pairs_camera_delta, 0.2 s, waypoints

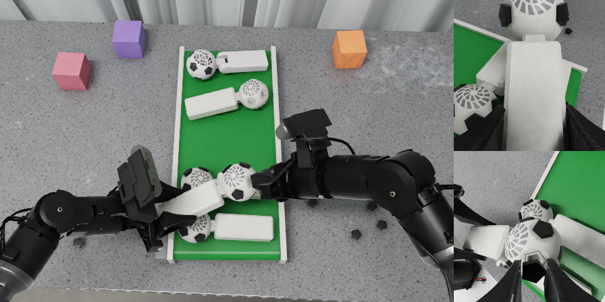R 57 43 687, -65 6 76, 73 -22 65, 18. L -73 95 733, 81 6 58, 33 77 -54, 44. Camera 850, -1 -42 -91

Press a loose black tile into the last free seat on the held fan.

R: position x=-1 y=+1 z=+5 rotation rx=+0.9 ry=+0.5 rz=-1.3 grip=-5 | L: position x=+0 y=+1 z=+0 rotation rx=-0.3 ry=-0.2 rz=+0.0 grip=-44
